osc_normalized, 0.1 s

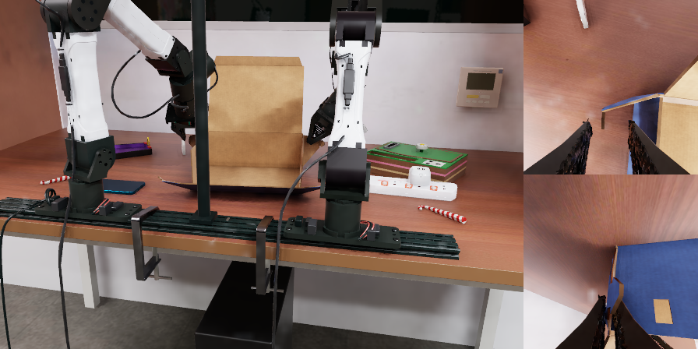R 421 -151 87, 14 53 -83, -99 14 -8, 4. L 351 160 95, 53 11 -84, 21 -98 1, 29. Camera -749 -257 367, 93 19 -31, 20 -98 1

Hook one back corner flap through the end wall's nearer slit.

[-0.002, 0.000, 0.000, 0.000, 0.000, 0.000, 1.00, -0.002, 0.000, 0.003, 0.000, 0.000, 0.000, 0.32]
